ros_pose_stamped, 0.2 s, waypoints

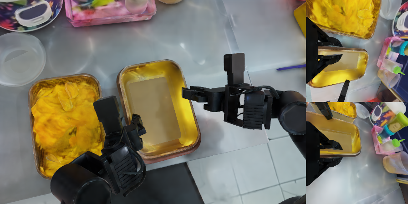R 323 -173 92, 50 19 -85, -13 -95 -29, 28. L 304 38 94, 41 -32 -85, -13 -95 29, 29. Camera 206 141 861, 16 -24 -96, -38 -91 17
right_pose: {position: {x: 0.3234, y: -0.1725, z: 0.0923}, orientation: {x: -0.955, y: 0.102, z: -0.247, w: 0.127}}
right_gripper: {position: 0.0280}
left_pose: {position: {x: 0.3035, y: 0.0379, z: 0.0937}, orientation: {x: 0.962, y: -0.030, z: 0.220, w: 0.160}}
left_gripper: {position: 0.0288}

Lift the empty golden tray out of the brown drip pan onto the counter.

right_pose: {position: {x: 0.3236, y: -0.1707, z: 0.0886}, orientation: {x: -0.955, y: 0.103, z: -0.248, w: 0.128}}
right_gripper: {position: 0.0239}
left_pose: {position: {x: 0.3033, y: 0.0368, z: 0.0897}, orientation: {x: 0.962, y: -0.031, z: 0.220, w: 0.160}}
left_gripper: {position: 0.0238}
